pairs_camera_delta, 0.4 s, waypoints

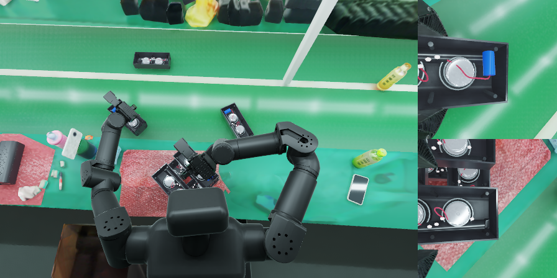R -71 114 1068, -22 10 97, 73 -65 23, 108. L -463 -131 1307, -34 -2 94, 66 -72 22, 92. Camera 1244, -2 -34 -94

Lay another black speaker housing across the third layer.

R: position x=+0 y=-11 z=-21 rotation rx=+0.7 ry=-0.1 rz=-0.1 grip=+1 | L: position x=+5 y=-8 z=-28 rotation rx=+0.9 ry=+0.3 rz=+0.2 grip=-42
